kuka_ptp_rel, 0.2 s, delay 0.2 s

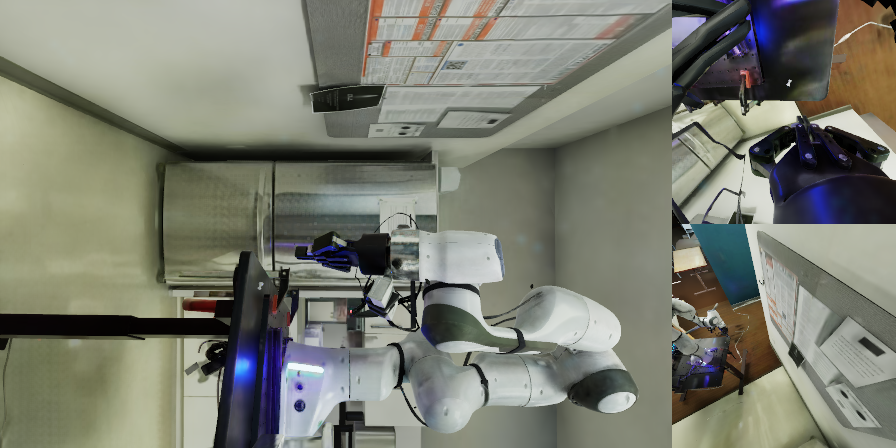R joints 44 -3 10 -163 -25 147 80, 207 244 1069, 10 -25 -96, 9 97 -24, 6. Camera -6 850 1141, 41 -91 -1, 1 -1 100

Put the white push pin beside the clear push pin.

PTP_REL {A1 0.38, A2 1.99, A3 0.35, A4 0.25, A5 -0.87, A6 1.36, A7 2.62}
GRIP(0.5)
